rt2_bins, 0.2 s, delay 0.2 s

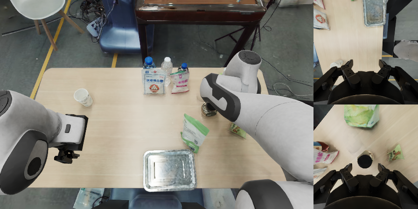R 587 -309 144, 0 0 -100, -63 -78 0, 85. L 338 243 317, 1 -1 -100, -100 0 -1, 85. Camera 235 -34 895, 40 2 -92, 3 -100 -1

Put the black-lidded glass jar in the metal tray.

0 128 128 125 128 128 128 0 128 128 128 128 128 128 0
